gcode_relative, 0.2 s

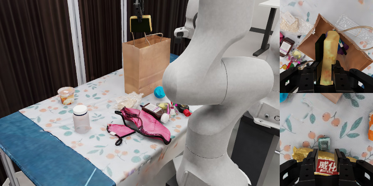R 382 -221 125, 2 -1 -100, 53 -85 2, 28. L 530 -28 365, -5 -8 -100, 59 -81 4, 14. Camera -241 750 616, 61 -62 -49, -71 -71 1

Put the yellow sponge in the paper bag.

T1 G91 G1 X-3.1 Y-0.6 Z-20.4 A-0.2 B0.6 C0.0 S28.4
T2 G91 G1 X-2.9 Y-20.3 Z-5.7 A1.4 B-0.6 C3.9 S0.3
